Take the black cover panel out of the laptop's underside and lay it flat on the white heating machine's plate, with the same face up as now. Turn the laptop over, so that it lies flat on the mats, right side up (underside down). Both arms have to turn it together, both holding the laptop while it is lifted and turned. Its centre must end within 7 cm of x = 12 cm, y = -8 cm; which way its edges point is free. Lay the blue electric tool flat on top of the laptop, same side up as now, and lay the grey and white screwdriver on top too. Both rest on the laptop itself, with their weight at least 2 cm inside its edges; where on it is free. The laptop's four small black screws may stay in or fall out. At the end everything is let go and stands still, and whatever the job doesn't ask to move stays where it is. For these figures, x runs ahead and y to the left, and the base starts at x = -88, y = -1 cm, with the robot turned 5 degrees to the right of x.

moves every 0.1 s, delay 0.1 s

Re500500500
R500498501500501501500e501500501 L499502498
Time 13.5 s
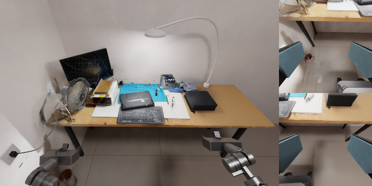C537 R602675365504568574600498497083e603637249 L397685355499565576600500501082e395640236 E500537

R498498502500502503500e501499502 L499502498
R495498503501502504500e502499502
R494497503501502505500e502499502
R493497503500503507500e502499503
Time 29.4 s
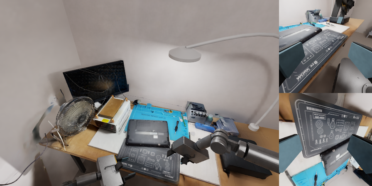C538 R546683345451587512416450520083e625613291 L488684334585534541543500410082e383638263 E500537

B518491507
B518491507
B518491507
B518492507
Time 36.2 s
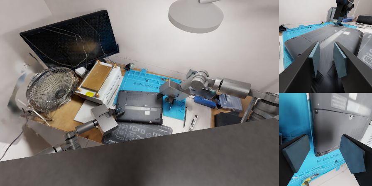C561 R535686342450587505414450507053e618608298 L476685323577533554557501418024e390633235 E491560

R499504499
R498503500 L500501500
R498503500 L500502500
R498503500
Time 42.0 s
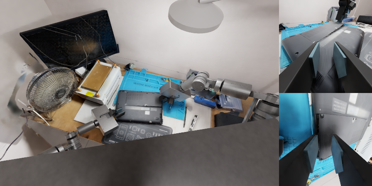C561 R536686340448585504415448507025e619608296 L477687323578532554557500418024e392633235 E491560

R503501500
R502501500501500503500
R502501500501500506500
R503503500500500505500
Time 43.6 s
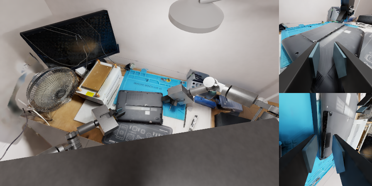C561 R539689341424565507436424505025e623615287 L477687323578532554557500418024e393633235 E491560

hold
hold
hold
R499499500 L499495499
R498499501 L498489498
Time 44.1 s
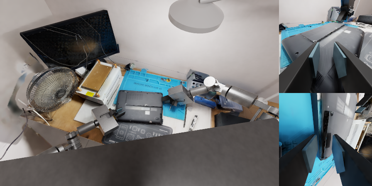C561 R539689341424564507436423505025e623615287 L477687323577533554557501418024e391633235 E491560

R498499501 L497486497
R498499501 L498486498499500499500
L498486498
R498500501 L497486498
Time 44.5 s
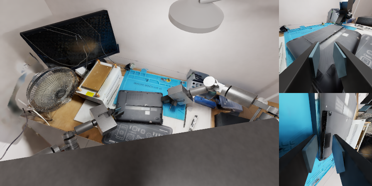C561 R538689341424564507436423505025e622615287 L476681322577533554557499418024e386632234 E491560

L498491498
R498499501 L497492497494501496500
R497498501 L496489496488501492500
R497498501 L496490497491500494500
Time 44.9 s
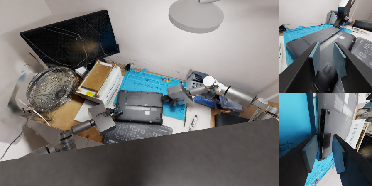C561 R537689341423564507436423506025e622615287 L474677320580534551557489418024e381629236 E491560

R496497501 L496492496490500493500
R496496501 L494491495486501491500
R496494500500500502500 L493491495485501490500
R496493500500500504500 L494491495485501490500e488491509
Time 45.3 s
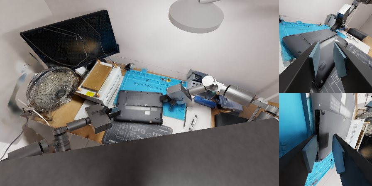C561 R536687341423564506437423505025e622615288 L472673318584532544553466422024e374625241 E491560

R496491501500500506500 L493492495485501490500
R496489500501500507500 L492493495485500490500
R496488500501500509500 L493492495485500490500
R497489500500500511500 L494492495485501490500
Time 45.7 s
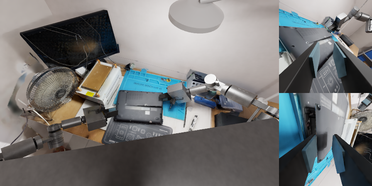C561 R534682342417555507445416504025e621616286 L470670315589527536545441433024e369622245 E491560

R496489501500501510500 L494492495485501490500
R495489501500501508500 L493492495485501490500e500500498
R494490500501500507500 L493492495484501490504e502503495
R494490501501500507500 L494493495484500490500
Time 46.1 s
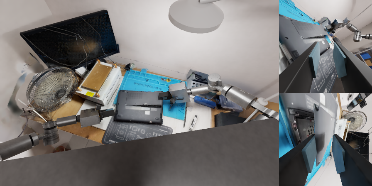C561 R532678342410543508457410503025e619618285 L467666313594521528534421449026e367620246 E491560

R493491501500500507500 L494492495485500490500
R492491501500500506500 L493492495485500490500
R495495501500500503500 L494494496487501492500
L496495497490501494500e506506494
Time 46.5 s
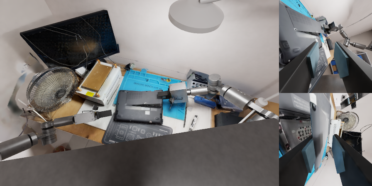C561 R530675342407536508464407503025e617619285 L464663311596513524521408467027e368620246 E491560

L497495497492500494500e508508491
L498497498494499495500
R500499500500500500494 L498497498494500496500
R500499500500500500494 L498496498494500496500
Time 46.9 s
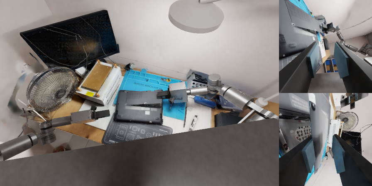C561 R530675342407536508464407503023e617619285 L463662310597509523514404477027e369621245 E491560

R500500500500500500489 L498497498494500496500
R500500500500500500489 L498497498495500497500e506505495
R500500499500500500492 L498498499496501497500e506506494
R500500500500500500494 L498498499496500497500
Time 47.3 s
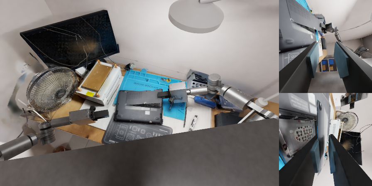C561 R530675342407536507464407503009e617619285 L462661309598506521509402485027e369622244 E491560

R500500500500500500495 L499498499497500498500
L499497499497500497500
L499498499496500497500
L499498499496500498500
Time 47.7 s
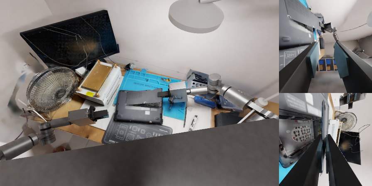C561 R529674342407535507465406503004e617619285 L461660308598504521506401489027e370622244 E491560

L498498499496500498500
L498497498496500497500
L499497498496500497500
L499498499495500497500
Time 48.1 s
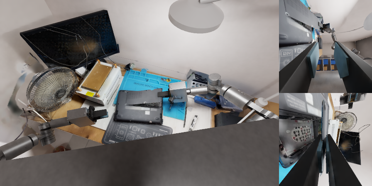C561 R529674342407535507465406503003e617619285 L461658308598501521502400495027e371623244 E491560

L499498499496501497500e505503498
Le504503497
hold
hold
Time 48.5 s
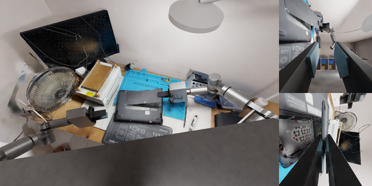C561 R529674342407535507465406503003e617619285 L460658308598500520500400499027e371623244 E491560

hold
R501496500500500504500
R503493500501500508500
R501492496500500508500
R499492491500499506500
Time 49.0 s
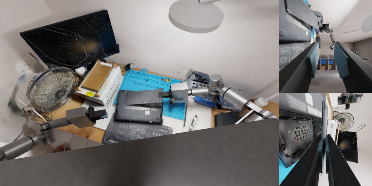C561 R531673341404528508472404503003e616620284 L460658308598500520500400499027e371623244 E491560

R497492489500498506500
R498495492500499504500
R497496492500499503500
R496495489500499503500
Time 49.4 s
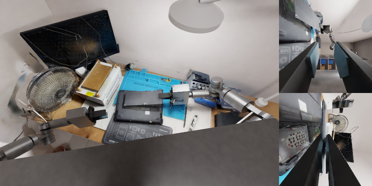C561 R529670337403522505478403502003e616621282 L460658308598500520500400499027e371623244 E491560

R496494488500499503500
R496494487500498503500
R496494488500498503500
R495494488500499503500
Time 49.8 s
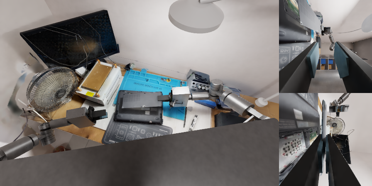C561 R527668332402518503482402501003e616623279 L460658308598500520500400499027e371623244 E491560

R496496490500499503500
R497496490500499503500
R496495489500498503500
R496495488500498503500
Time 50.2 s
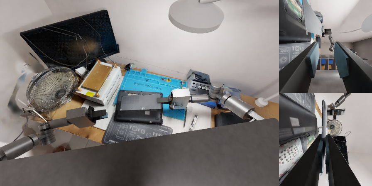C561 R526666327401514501486401501003e617624276 L460658308598500520500400499027e371623244 E491560

R496494488500499503500
R495494488500499503500
R496495489500498503500
R497496490
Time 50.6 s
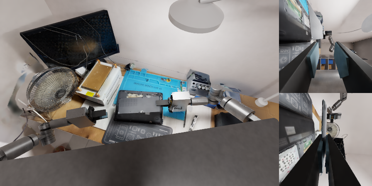C561 R524663322400509498491400500003e617625274 L460658308598500520500400499027e371623244 E491560

R498497495
R498498495500499502500
R498497493
R497496493500499502500
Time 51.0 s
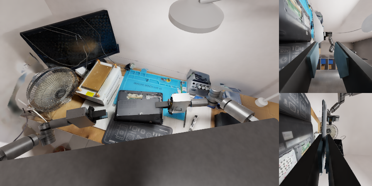C561 R522662319400507497493400500003e617626272 L460658308598500520500400499027e371623244 E491560

R498497493
R498498495499499501500
R498497495500499502500
R498498496
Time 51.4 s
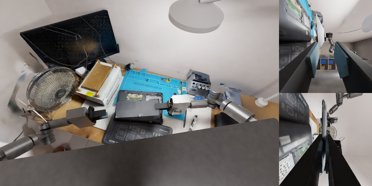C561 R522661317400505496495400500003e617626271 L460658308598500520500400499027e371623244 E491560

R498498496
R499498496500500501500
R499498496
R499498497499499501500
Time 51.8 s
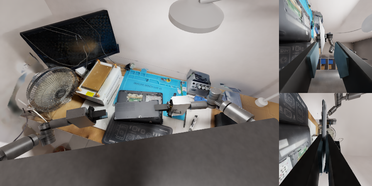C561 R521660315400503495497400500003e617627270 L460658308598500520500400499027e371623244 E491560

R499498497
R499499498
R499499498
R499499497500500501500
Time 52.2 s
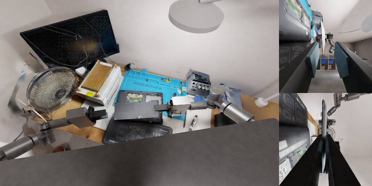C561 R521660314400502495498400500003e617627269 L460658308598500520500400499027e371623244 E491560

R499498497
R499499498
R499499498500499501500
R499498497
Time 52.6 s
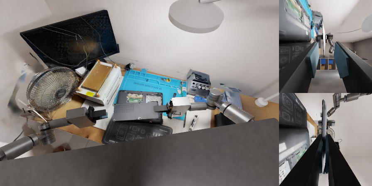C561 R520660313400502494498400501003e617627269 L460658308598500520500400499027e371623244 E491560

R499498497
R500499498
hold
hold
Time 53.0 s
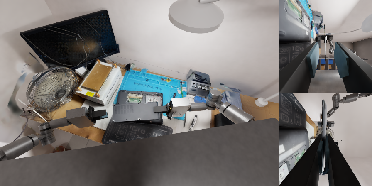C561 R520659312400501493499400500003e617627268 L460658308598499520500400499027e372623244 E491560

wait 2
L505500501
L510499502
L511499502
L509500502
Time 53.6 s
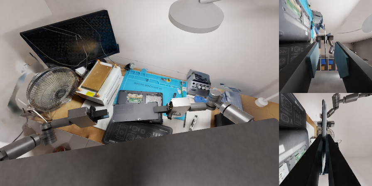C561 R520659312400501493499400500003e617627268 L463658308598499520500400499027e373624244 E491560

L509500501500499500500
L508500501
L506499501
L505500501
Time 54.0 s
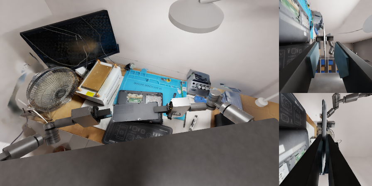C561 R520659312400501493499400500003e617627268 L466658309598499521500400499027e375625244 E491560

L505500501
L506499501
L505499501
L504500501
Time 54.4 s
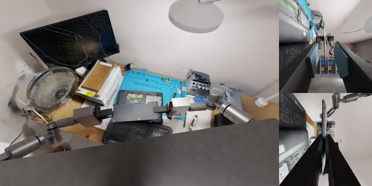C561 R520659312400501493499400500003e617627268 L469658309598499521500400499027e376625244 E491560

L504500501
L504500501
L504500501
L503500501
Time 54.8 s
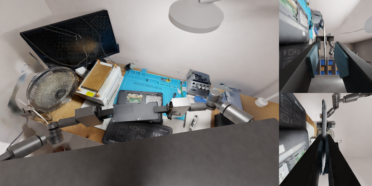C561 R520659312400501493499400500003e617627268 L470658309598499521499400499027e377625245 E491560

L503500501
L503500501
L503499501e505503497
L503500501e505503497
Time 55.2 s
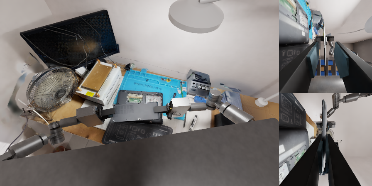C561 R520659312400501493499400500003e617627268 L472658310598500521500400499027e378626245 E491560

L503500502
L504500501
L504499501
L502500500
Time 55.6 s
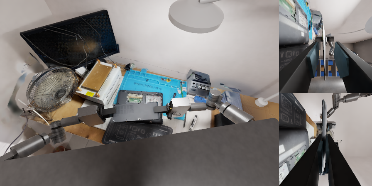C561 R520659312400501493499400500003e617627268 L473658310598499521499400499027e380626245 E491560

hold
hold
L500500500500500500494
L500500500500500500494
L500500500500500500489
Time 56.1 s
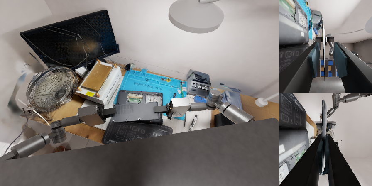C561 R520659312400501493499400500003e617627268 L473658310598499521499400499023e380626245 E491560

L500500500500500500489
L500500500500500500491
L500500500500500500492
L500500500500500500494
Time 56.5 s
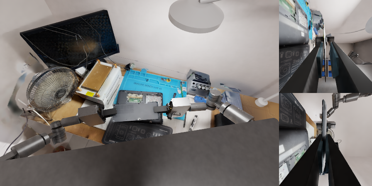C561 R520658312400500493500400500003e617627268 L473658310598500521500400499007e380626245 E491560

L500500500500500500495
hold
hold
hold
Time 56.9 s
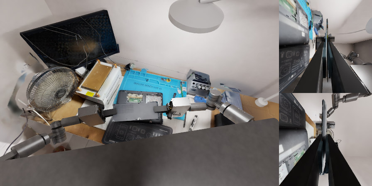C561 R520658312400500493500400500003e617627268 L473659310598500521500400500003e380626245 E491560

hold
L500500500500500500504
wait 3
R500500500500500501522
R500500500500500501522
R500500500501500500511
hold
hold
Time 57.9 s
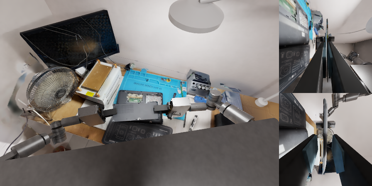C561 R520658312400500494500400501024e617627268 L473659310598500521500400499003e380626245 E491560

hold
R506500501
R512500501
R514500501
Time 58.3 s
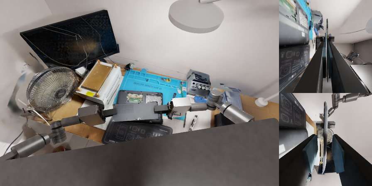C561 R522659312400500494500400500024e618627268 L473659310598500521500400499003e380626245 E491560

R514499501
R514499501
R513500501
R511500501
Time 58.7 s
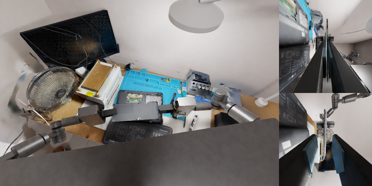C561 R528658313400500494500400500024e622626268 L473659310598500521500400499003e380626245 E491560

R507495501500500494500
R505489501501500488500
R504490498502500490500
R503491498501500490500
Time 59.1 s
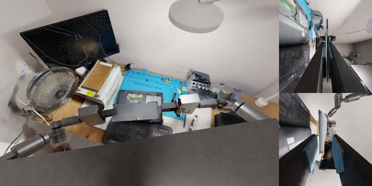C561 R531655313401511494489401499024e629623267 L473659310598500521500400499003e380626245 E491560

R502490499501500487500
R502490499502499489500
R501490499501499490500
R501488500501500488500
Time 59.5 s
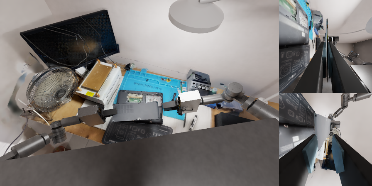C561 R531651313404528494472404499024e637617269 L473659310598500521500400499003e380626245 E491560

R502490499502499490500
R501496499501499495500
hold
hold
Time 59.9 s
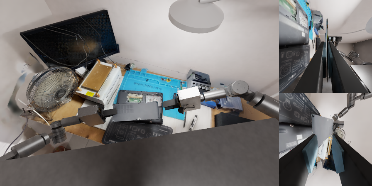C561 R531648313407537494463407498024e641613272 L473659310598500521500400499003e380626245 E491560

hold
hold
L501497506501497499500e502502498
L501489520504491497500e509506492
L498481537506482494500e518511485
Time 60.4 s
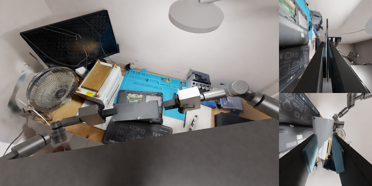C561 R531648313407537494463407498024e641613272 L473656314596497527498400497003e383628243 E491560

L489476551507474493500e527514478
L475479556506468494500e533515472
L457486555503463494500e538514468
L440499546498462496500e541511466
